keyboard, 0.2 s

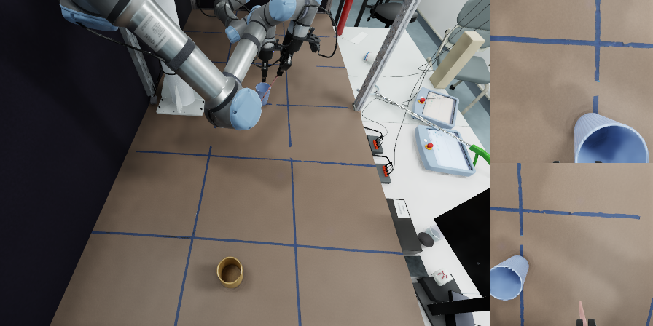R 155 607 906, -25 97 -4, -1 -4 -100, 8. L 105 778 1107, 0 99 -11, -7 -11 -99, 36. Camera 913, 0 82 57, 100 0 0

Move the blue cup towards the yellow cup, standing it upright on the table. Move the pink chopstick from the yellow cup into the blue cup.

R> d8 w48 i1 e1 x7 L> d4 r14 w49 x1
